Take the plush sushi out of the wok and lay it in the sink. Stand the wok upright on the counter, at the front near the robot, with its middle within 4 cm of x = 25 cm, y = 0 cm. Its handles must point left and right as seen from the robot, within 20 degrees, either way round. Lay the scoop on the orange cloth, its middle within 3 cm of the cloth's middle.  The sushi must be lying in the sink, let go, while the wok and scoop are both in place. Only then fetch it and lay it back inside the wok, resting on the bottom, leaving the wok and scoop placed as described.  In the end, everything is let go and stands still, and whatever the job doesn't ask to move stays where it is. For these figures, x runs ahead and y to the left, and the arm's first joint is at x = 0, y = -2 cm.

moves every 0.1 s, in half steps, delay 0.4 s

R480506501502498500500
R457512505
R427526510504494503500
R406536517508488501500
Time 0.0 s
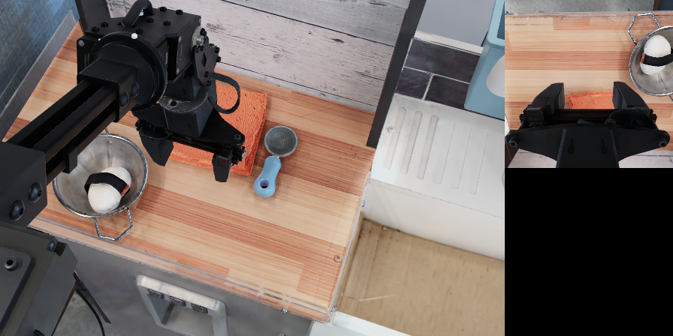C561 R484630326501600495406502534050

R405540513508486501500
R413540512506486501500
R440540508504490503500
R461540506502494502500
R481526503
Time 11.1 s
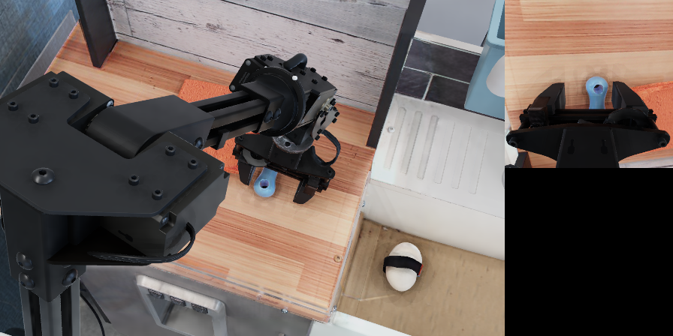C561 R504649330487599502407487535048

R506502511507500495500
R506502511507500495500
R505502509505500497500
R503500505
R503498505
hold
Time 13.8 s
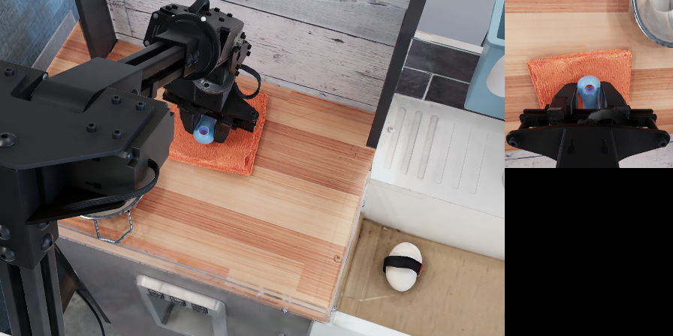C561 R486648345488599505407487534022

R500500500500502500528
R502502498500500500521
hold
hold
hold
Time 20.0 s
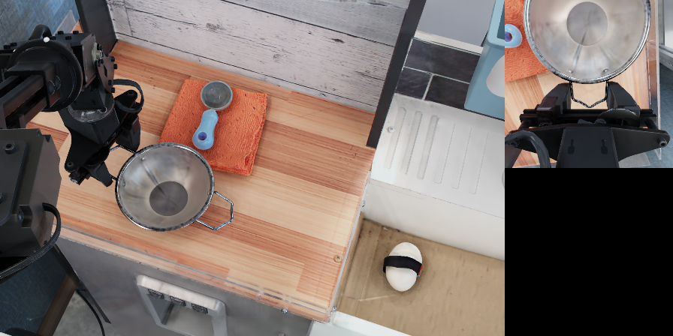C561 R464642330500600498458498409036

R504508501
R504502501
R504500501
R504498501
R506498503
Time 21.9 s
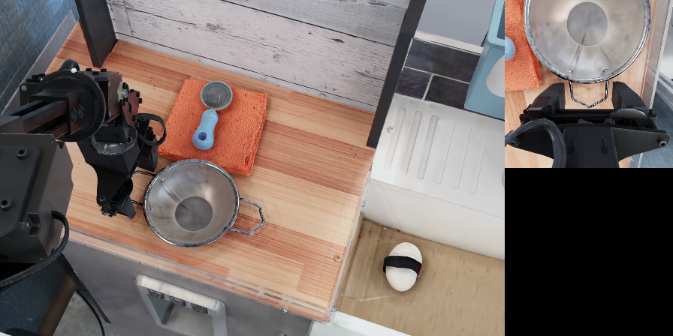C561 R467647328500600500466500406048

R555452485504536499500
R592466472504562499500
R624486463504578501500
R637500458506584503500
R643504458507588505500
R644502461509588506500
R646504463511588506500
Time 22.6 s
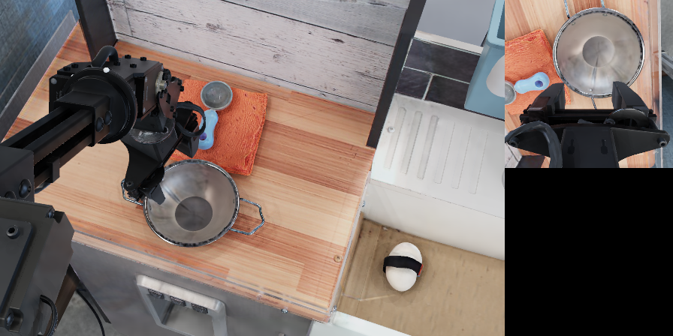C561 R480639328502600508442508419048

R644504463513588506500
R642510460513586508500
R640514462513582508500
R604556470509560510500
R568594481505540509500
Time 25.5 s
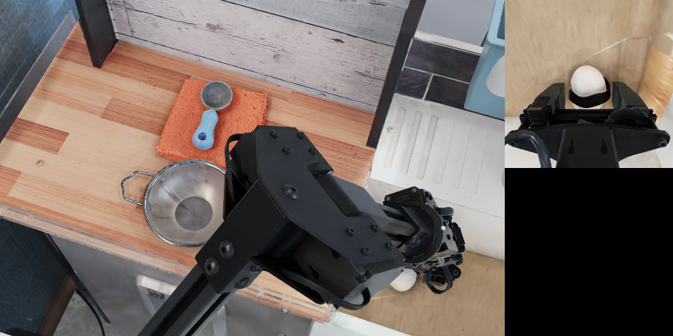C561 R541675316507598519406500535048

hold
hold
hold
R500500500500498500460
R500500500500498500460
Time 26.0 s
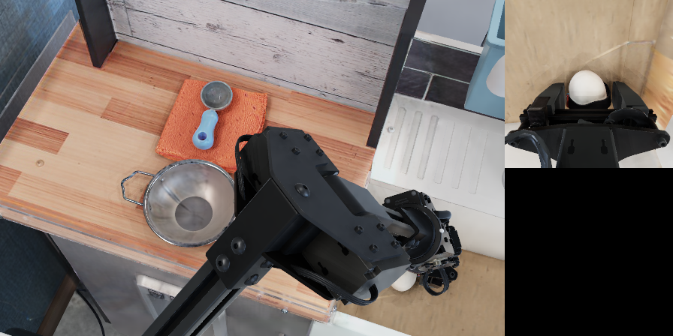C561 R541676317507598519406500535048

R500500500500500500465
R498500500500500500465
R498500500500500500465
R501474492
R505448485
R504410487
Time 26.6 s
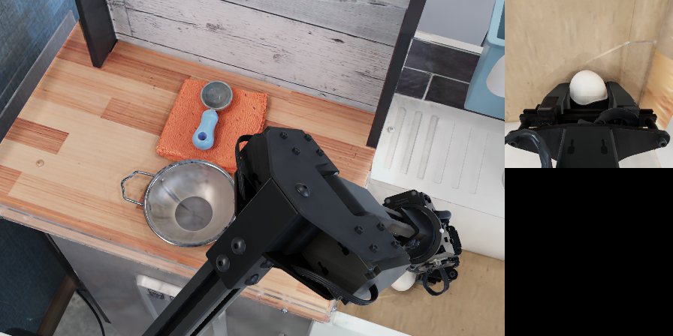C561 R541676317507598519406500535035

R500386488
R498370486
R501364484
R471380491497502504490
R443400499495502503490
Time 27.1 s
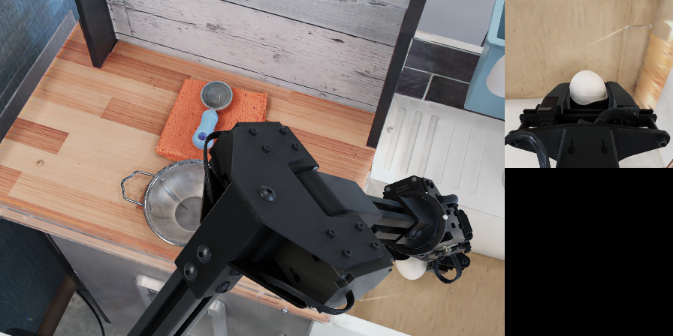C561 R542662317510597521406502534035

R403440508489498506490
R374476516486496510490
R357492517484492512490
R358494515484492510490
R358494513485492508490
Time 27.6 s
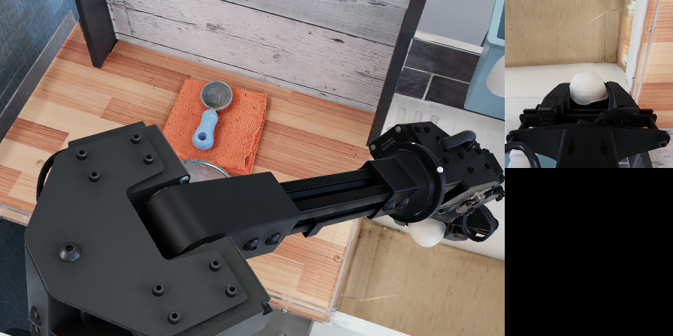C561 R537638316511597520408503538035

R358496511482492509490
R367500509482490509490
R377504506483490507490
R413518500485492504490
R444530495488492502490
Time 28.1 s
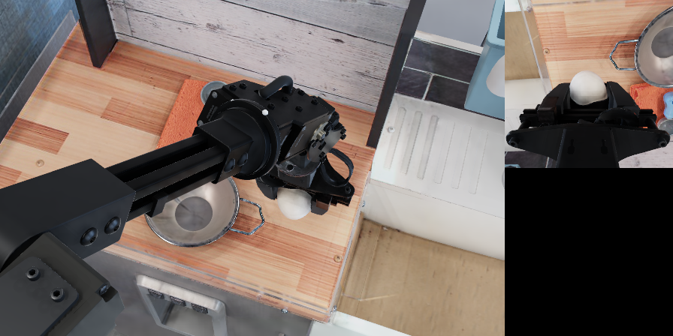C561 R502636322504599511408499539035

R473522490491496503490
R491510490494496501490
R499502494
R499502494
R501502496
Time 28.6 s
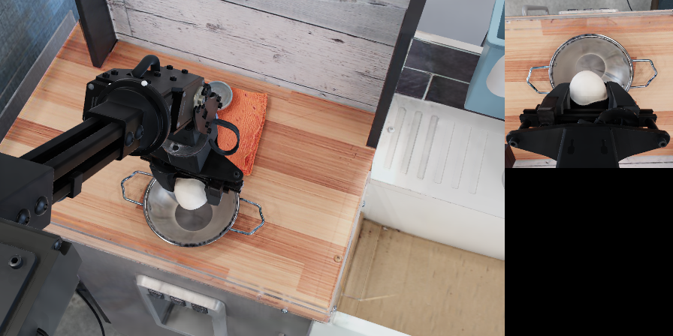C561 R483640324499600503407498535035

R501502494
R499502496
R501502496
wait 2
R498516500
R496534501
R496538501
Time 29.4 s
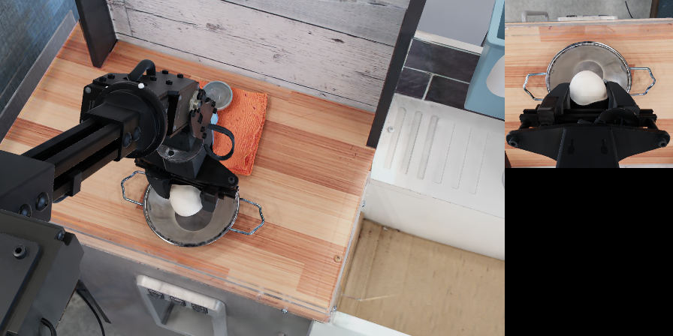C561 R483640323499600502406499535035

R498534502
R498526502
R498518502
R500510502
R499504504
hold
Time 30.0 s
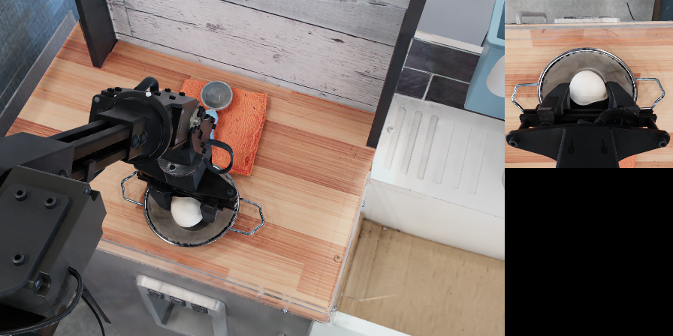C561 R482648323499600501406499534035

hold
hold
hold
hold
R500500502500502500514
R500498502500502500514
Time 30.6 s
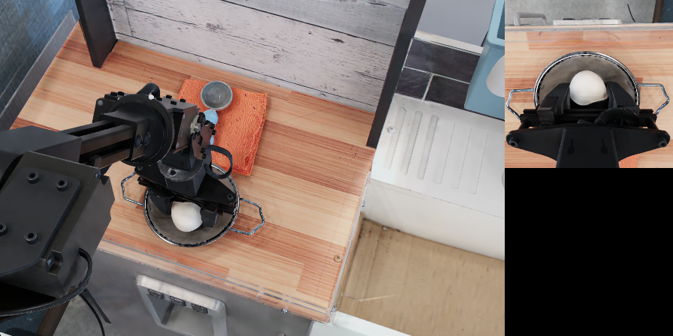C561 R482649323499600501406499534035

R502498500500500500511
hold
hold
hold
hold
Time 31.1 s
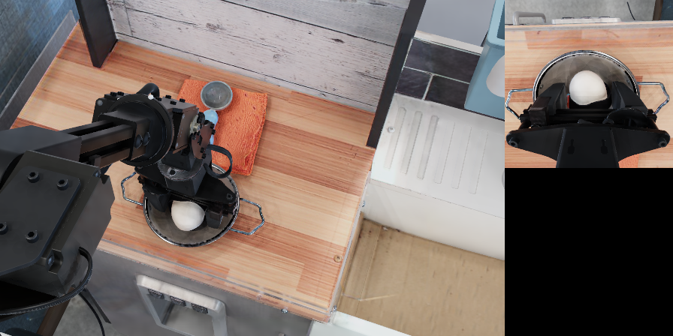C561 R482649323499600501406499535047

R504474501
R508448499
R506412499
R503390494
R505384497
R507388495
R505414493
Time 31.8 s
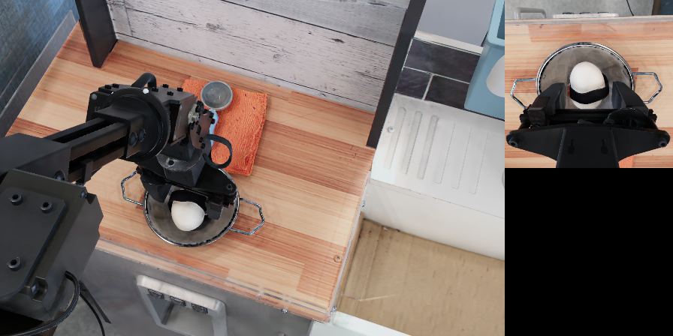C561 R482643324500600502406499535048

R505438493
R504470488
R504488488
R502496488494502501500
R502496488494500501500
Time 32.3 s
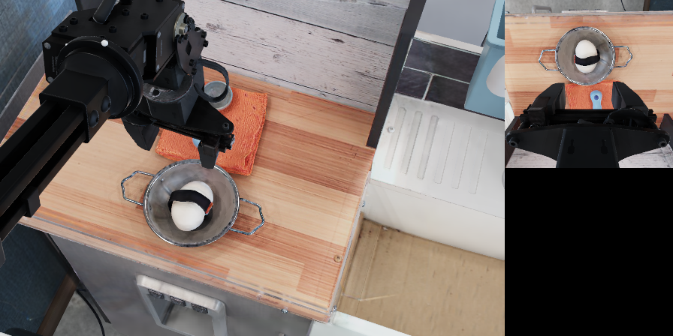C561 R482618325499600504406498534048

R502496488494500501500
R502496488494502501500
R503496492
R503498494
R500498498
hold
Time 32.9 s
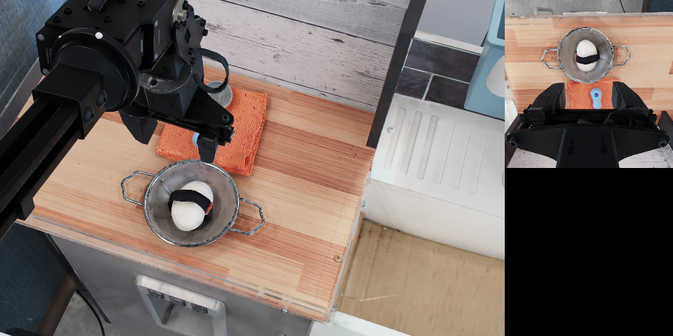C561 R482617324499600503406498535048

hold
hold
hold
hold
hold
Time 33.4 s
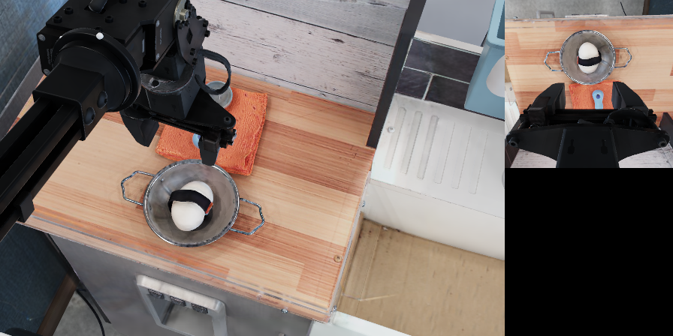C561 R483617324499600502406499535048

hold
hold
hold
hold
hold
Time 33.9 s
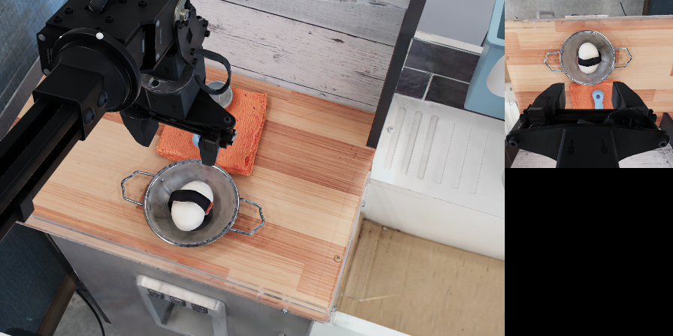C561 R483617324499600502406499535048

hold
hold
hold
hold
hold
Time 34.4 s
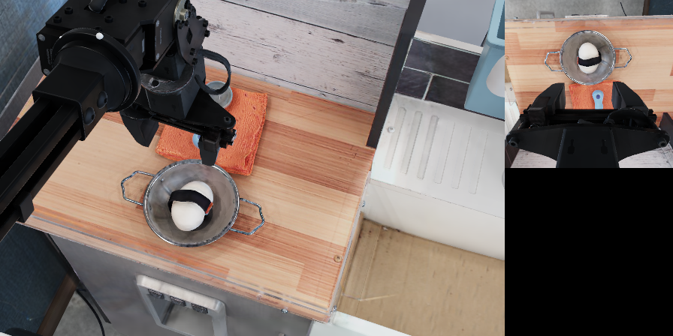C561 R483617324499600502406499535048

done
